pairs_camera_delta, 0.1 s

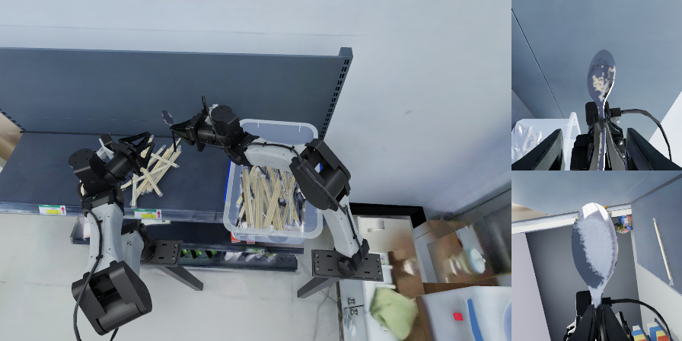R -240 -126 822, -95 -19 22, 6 61 79, 6. L -315 -86 800, 49 -70 52, 4 -58 -81, 41. Camera 884, 1 -49 -87

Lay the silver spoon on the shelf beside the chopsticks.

R: position x=-14 y=-19 z=-15 rotation rx=-1.2 ry=-4.5 rz=+5.8 grip=-6 | L: position x=+18 y=-13 z=-21 rotation rx=+5.4 ry=+2.3 rz=-0.1 grip=+1
